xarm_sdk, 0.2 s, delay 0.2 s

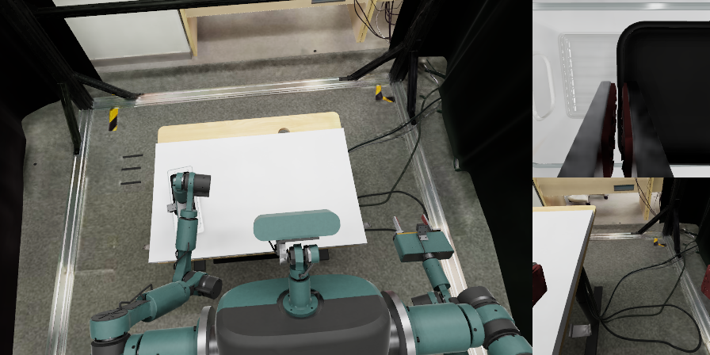R 315 -420 171, 92 0 -39, -1 -100 -3, 86. L 435 342 87, -2 18 -98, 99 13 0, 2. Camera 32 56 1288, 39 -1 -92, -8 -100 -2
right.set_servo_cartesian([314.9, -420.1, 170.6, -176.0, -66.8, -4.5])
right.set_gripper_position(850)
left.set_servo_cartesian([435.4, 342.1, 87.4, 179.7, -10.2, 97.7])
left.set_gripper_position(21)

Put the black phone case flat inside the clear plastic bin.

left.set_servo_cartesian([434.4, 341.3, 65.3, 180.0, -10.1, 97.4])
left.set_gripper_position(0)
